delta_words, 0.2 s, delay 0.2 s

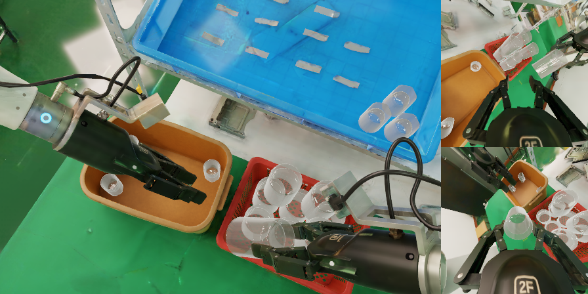R 80 603 88, -66 71 24, 71 49 51, 65. L -45 635 183, 74 65 -19, 34 -60 -72, 55. Camera 886, 0 92 38, 100 0 0

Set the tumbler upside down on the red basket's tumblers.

R right 13 down 26 away 21 tipnear 4 ccw 1 tipright 16 close 41 L right 8 down 47 away 45 tipaway 10 tipleft 15 close 1
